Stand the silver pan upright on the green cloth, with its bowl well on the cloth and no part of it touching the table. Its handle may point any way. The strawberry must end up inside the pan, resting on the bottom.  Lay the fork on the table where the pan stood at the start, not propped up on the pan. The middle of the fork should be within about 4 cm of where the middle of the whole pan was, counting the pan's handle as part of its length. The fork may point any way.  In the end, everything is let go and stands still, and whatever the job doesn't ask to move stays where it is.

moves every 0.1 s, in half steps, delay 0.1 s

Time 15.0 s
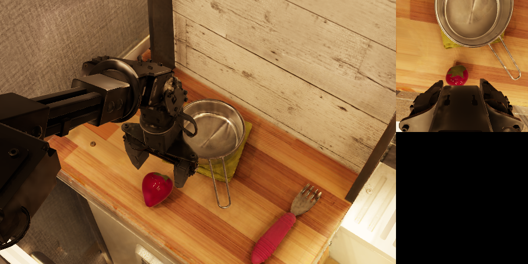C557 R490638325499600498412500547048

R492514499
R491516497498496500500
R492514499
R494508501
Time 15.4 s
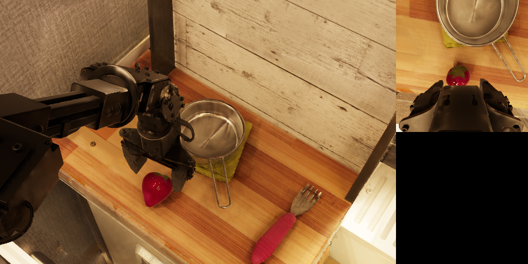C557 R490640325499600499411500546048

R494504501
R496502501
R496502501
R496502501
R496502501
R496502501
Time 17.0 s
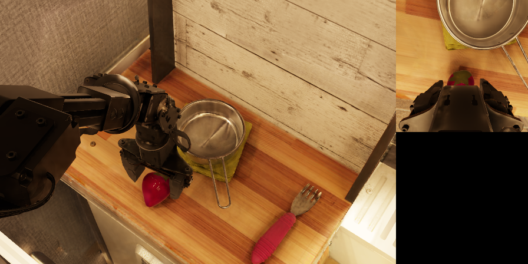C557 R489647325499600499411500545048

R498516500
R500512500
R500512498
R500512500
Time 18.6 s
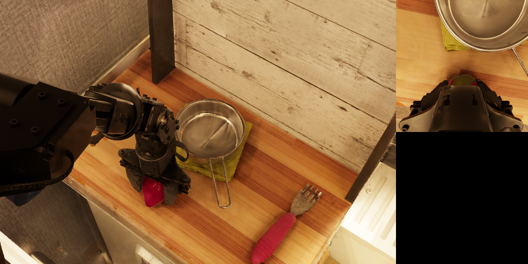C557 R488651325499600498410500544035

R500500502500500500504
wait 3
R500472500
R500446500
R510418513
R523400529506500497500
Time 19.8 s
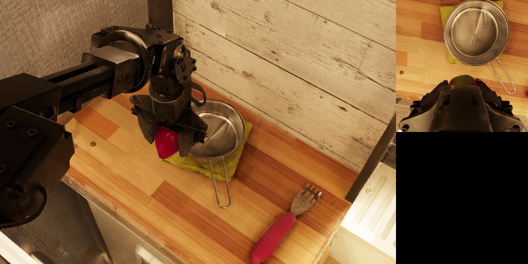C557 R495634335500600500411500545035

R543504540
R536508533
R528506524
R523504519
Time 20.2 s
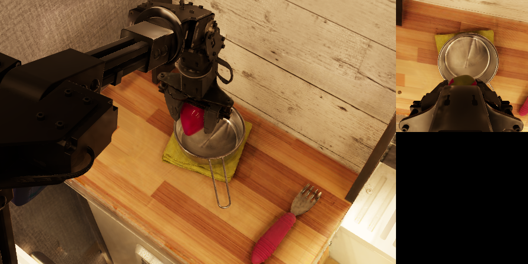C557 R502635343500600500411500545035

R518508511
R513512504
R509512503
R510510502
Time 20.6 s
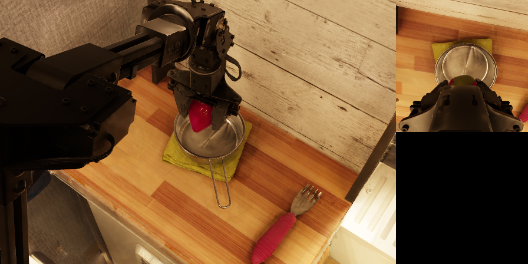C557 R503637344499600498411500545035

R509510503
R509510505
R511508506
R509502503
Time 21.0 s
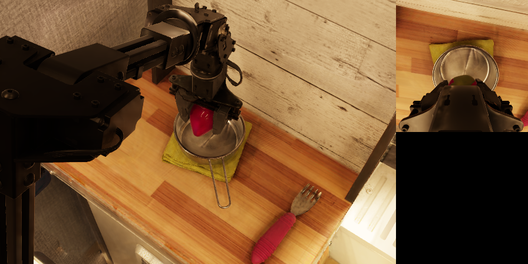C557 R504640345498600497411500545035

R509496503
R506496501
R506496501
R506496501
R506496501
R506496501
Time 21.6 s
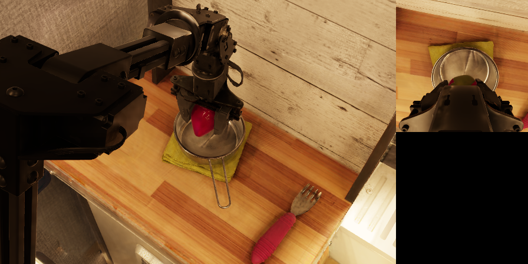C557 R504640345498600497411500545035

R504498501
R502498500
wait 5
R502514498
R501524496
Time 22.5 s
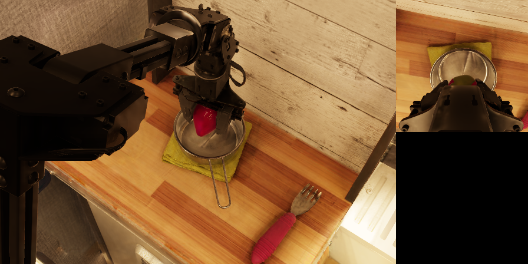C557 R505640345499600499411500545035

R501524494
R499524492
R499522492
R497520492
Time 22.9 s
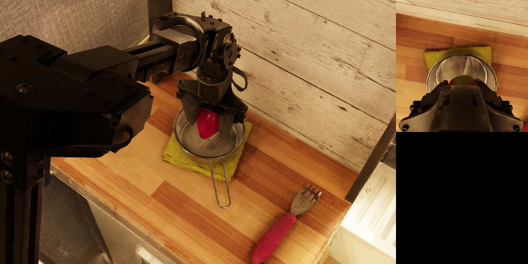C557 R506643345500600500411500546035

R497520494
R499516494
R499516492
R499516494
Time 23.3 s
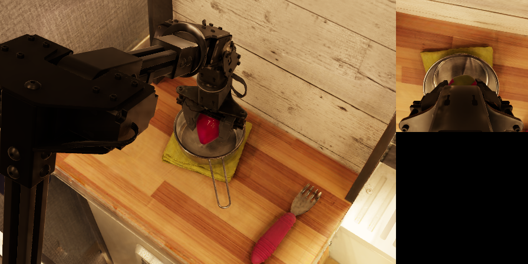C557 R506646345500600500411500545035

R497516494
R497510494496498503514
R497506494498498502514
R497504494498500500509
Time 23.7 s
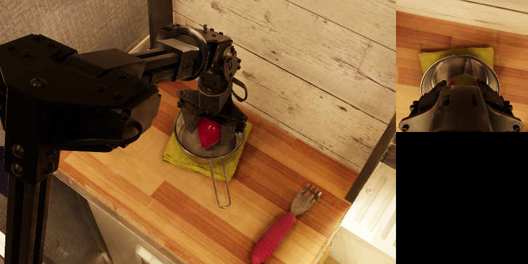C557 R506647345500600500410500545047

R497504494
R497504496
R498502498
R498502498
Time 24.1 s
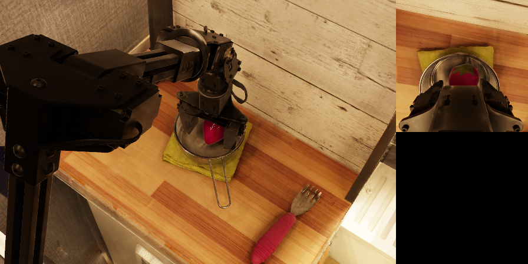C557 R506648344499600499410500545048

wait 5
R500472498
R502444498
R516428475500508500500
R533418452502514500500
R543446439502514500500
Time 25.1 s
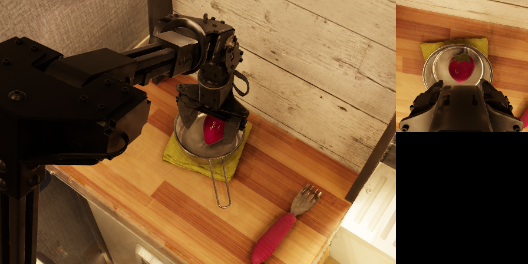C557 R508637340499600498412500548048

R546478434502512500500
R540494433500512500500
R526494457500508500500
R528494459500506498494
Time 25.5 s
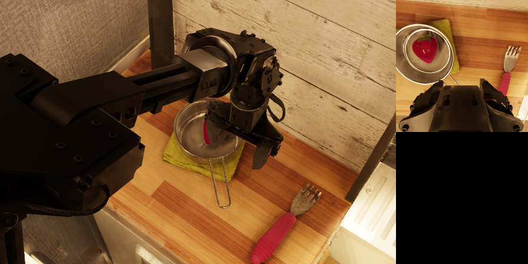C557 R516635328498600497416499555048

R534496448500508498494
R541498437502512500495
R530496459502508500500
R523510466502508498500
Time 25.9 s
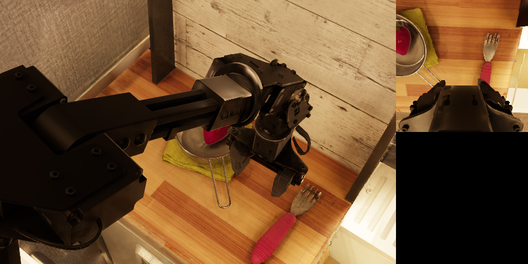C557 R521635319497600497419499558041

R523522464502506498500
R520524462500508500500
R519520467500508500500
R513514478
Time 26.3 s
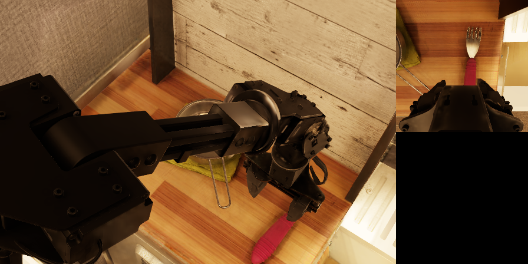C557 R525638314499600499421500562041

R506518487498504502500
R503518493
R501518496
R502516498
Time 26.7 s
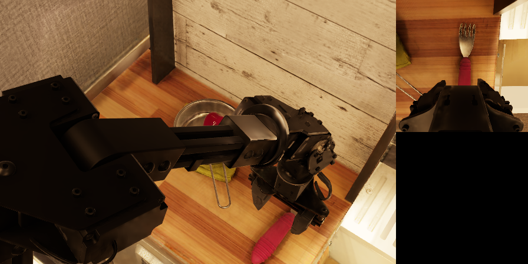C557 R526642312499600499422500563041

R501516496
R501516496500504500500
R501516496
R502510498
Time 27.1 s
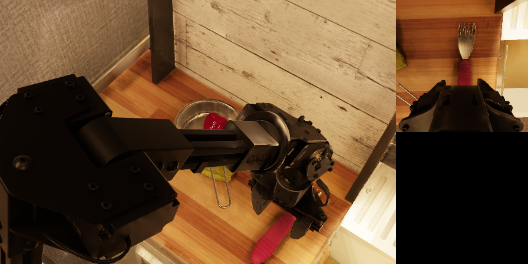C557 R526645311499600499422500563041

R500504498
hold
hold
R501512496
R501520496
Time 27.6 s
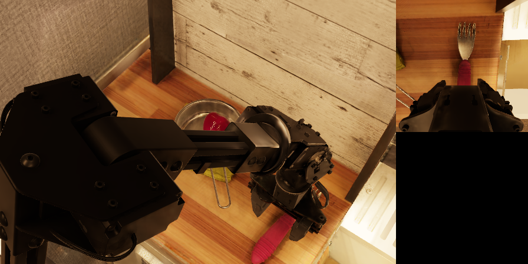C557 R526646311499600499422500563041

R501520494
R501516494
R501514496
R499514496
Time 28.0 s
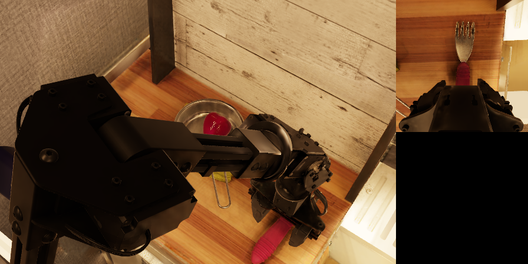C557 R527650311499600499423500563041

R499514496
R501514496
R501514496
R502508498500502500460
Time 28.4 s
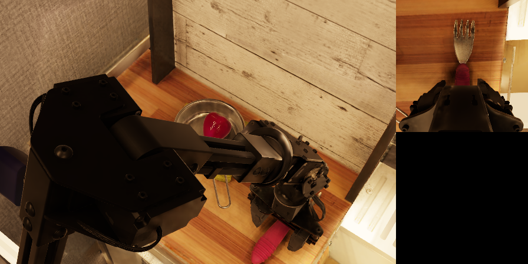C557 R527652310499600499423500564041

R500504498500500500460
R502500498500500500475
R500500498500500500480
R500500498500500500480
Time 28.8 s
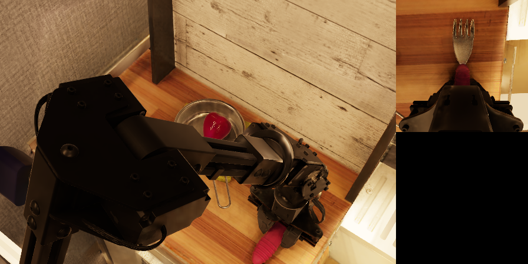C557 R527653310499600499423500564021

R500502498500500502480
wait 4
R500472498
R500444500
R489416506500496500490
R482396517501490496490
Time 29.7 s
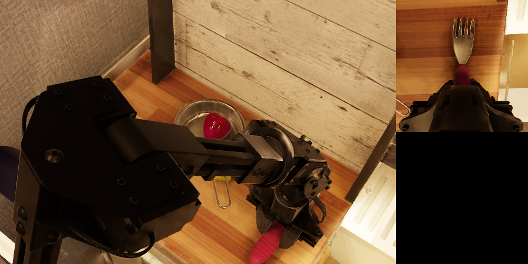C557 R525646309495600497423498564021

R464422530503484493490
R444454543503478495490
R435474540502478498490
R433486537500478500490
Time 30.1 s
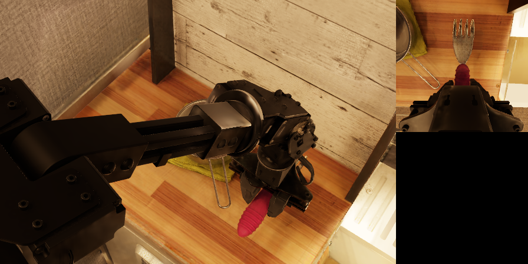C557 R519636314498600499417499555021

R431492537500480498490
R431494537500480498490
R431494539500478498490
R431492539502478498490
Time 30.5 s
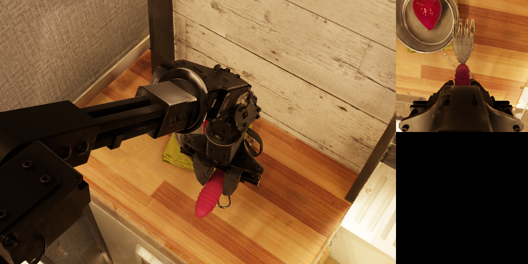C557 R504635321497600497410499543021

R431494537502478500490
R431494539502478498490
R431494539502480498490
R431496539502480498490
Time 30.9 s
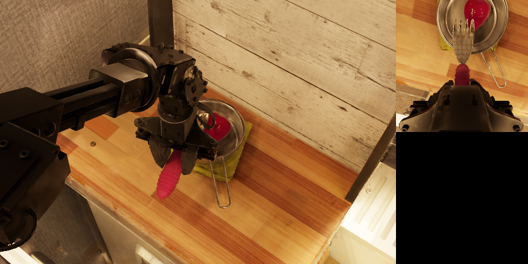C557 R492635328498600497405499530021

R431498537502480498490
R429498539502478500490
R431500539502478500490
R441522536502478498490
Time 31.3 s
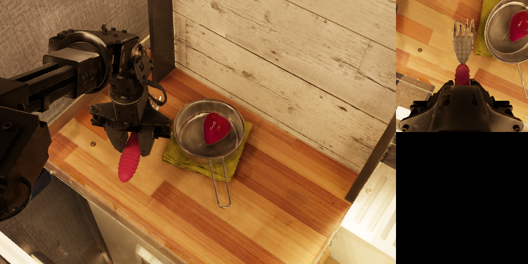C557 R480635333498600497402499519021

R450540528502480498490
R459544521500482500490
R472526515500488500490
R485524508500488500490
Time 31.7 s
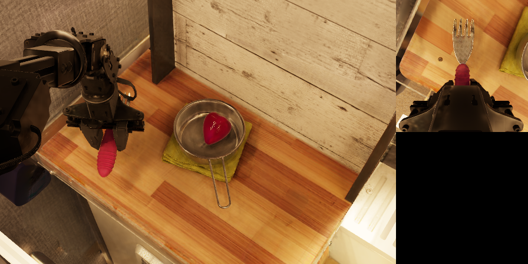C557 R472643338499600496400499507021

R493526505502486500490
R494528503502488498490
R494522503502490498490
R494518501500490500490
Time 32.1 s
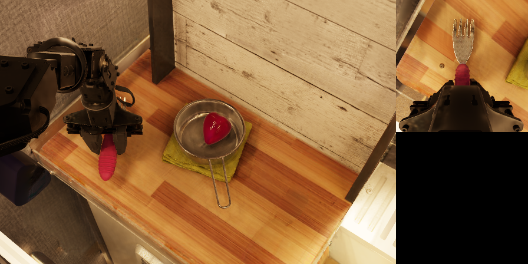C557 R472647339499600498400499501021

R492514499500492500490
R494508501
R494508501
R494512503
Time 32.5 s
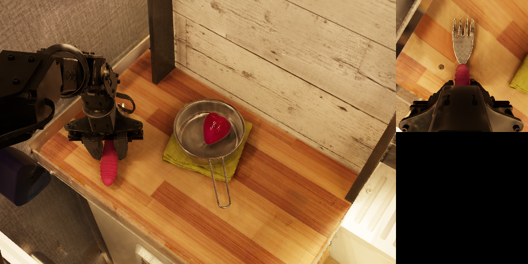C557 R472650339499600498400499498021

R494514501
R494508501
R494502501500496500528
R494498503500496500528
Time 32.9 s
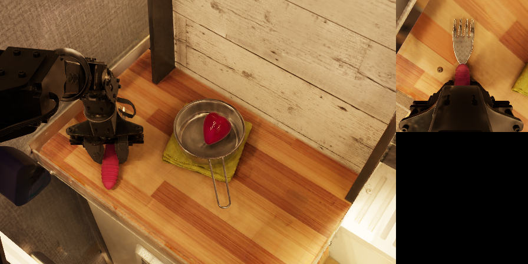C557 R472652339499600498400499498024

R494498503500498500522
R494498503500498500505
R494498503
R496498503
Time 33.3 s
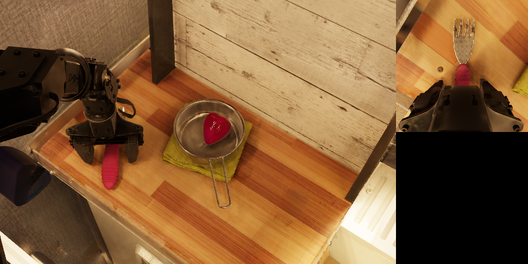C557 R471652339499600498400499497048

hold
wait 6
R500478500
R500456498
R500432502
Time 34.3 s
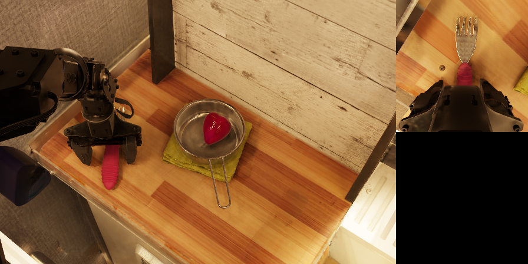C557 R471650338499600495400499496048

R501412508
R501412508
R501418506
R501452506
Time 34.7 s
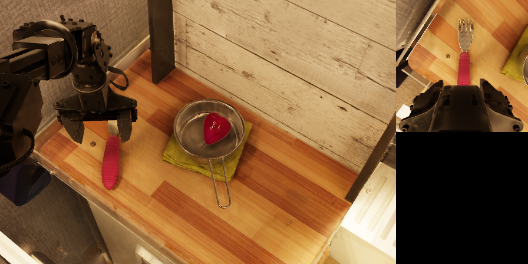C557 R471636338499600496400499496048

R501480504
R502494500
R502494500
R502494500
R502494502
R502496500
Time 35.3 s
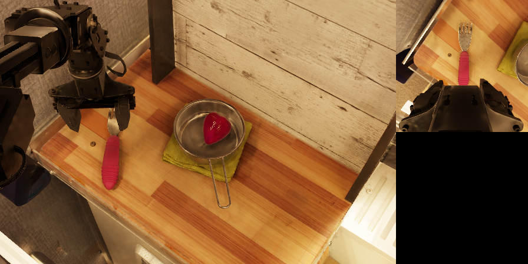C557 R471632339499600497400499496048

hold
hold
hold
hold
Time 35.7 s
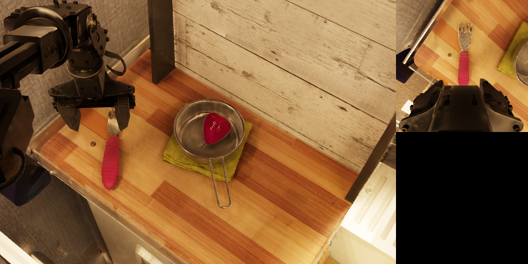C557 R471632339499600498400499496048

hold
hold
hold
hold
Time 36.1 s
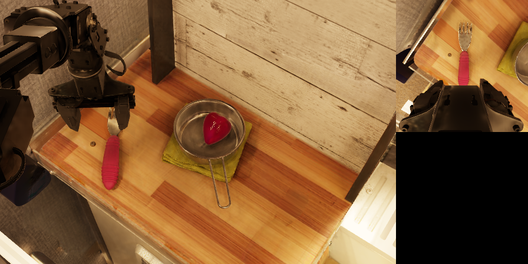C557 R471632339499600497400499496048

hold
hold
hold
hold
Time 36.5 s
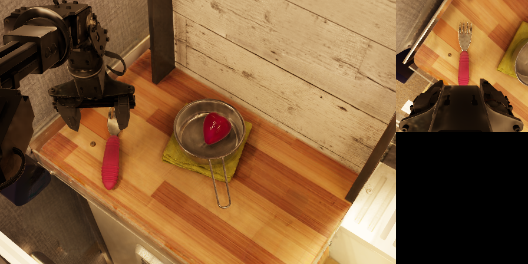C557 R471632339499600497400499496048

hold
hold
hold
hold
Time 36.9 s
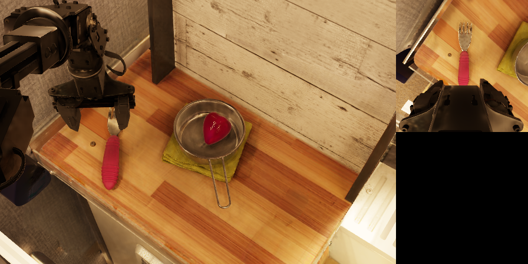C557 R471632339499600497400499496048

done
